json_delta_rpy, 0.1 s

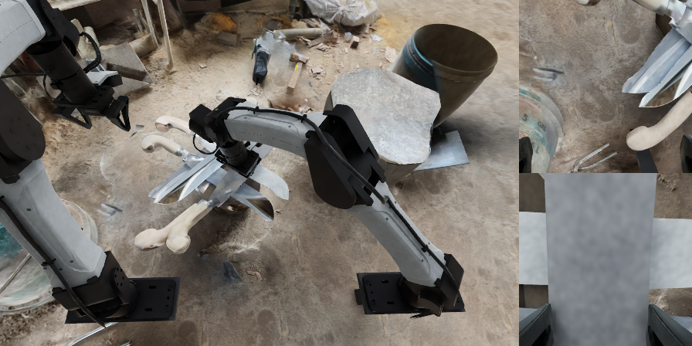R 337 64 215, 18 -15 -97, -58 -81 2, 59. L 371 386 361, -6 -6 -100, -14 -99 7, 97. Camera -23 45 820, 49 -4 -87, -3 -100 3

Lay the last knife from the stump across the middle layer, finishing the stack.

{"right": {"position": {"x": -0.4, "y": 1.1, "z": -3.5}, "rotation": {"roll": 0.1, "pitch": 0.1, "yaw": -0.3}, "grip": 0.18}, "left": {"grip": 1.00}}
